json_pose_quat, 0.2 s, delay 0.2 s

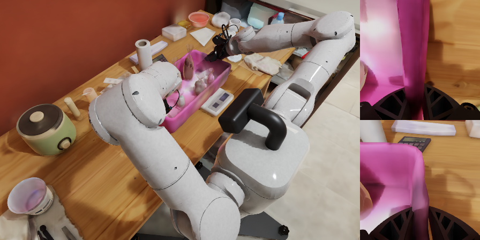R 461 -462 153, 74 7 -67, 9 -100 -1, 12. L 452 -18 157, 42 4 -91, -9 100 0, 11. Camera -28 321 868, 39 -45 -81, -76 -65 0
{"right": {"position": [0.461, -0.462, 0.153], "rotation": [0.021, -0.914, -0.039, -0.403], "gripper": 0.012}, "left": {"position": [0.452, -0.018, 0.157], "rotation": [0.215, -0.045, 0.976, 0.011], "gripper": 0.011}}

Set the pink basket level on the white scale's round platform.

{"right": {"position": [0.458, -0.488, 0.156], "rotation": [0.018, -0.913, -0.042, -0.406], "gripper": 0.000}, "left": {"position": [0.449, -0.043, 0.157], "rotation": [0.216, -0.044, 0.975, 0.011], "gripper": 0.000}}
